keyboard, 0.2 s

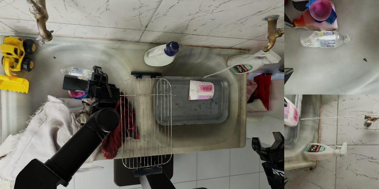R 657 537 -177, -15 25 96, 99 2 15, 107. L -70 723 61, -26 91 34, 24 -28 93, 71. Camera 717, 21 98 -2, 98 -21 0

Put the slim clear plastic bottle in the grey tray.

L> a10 f12 w3 x1
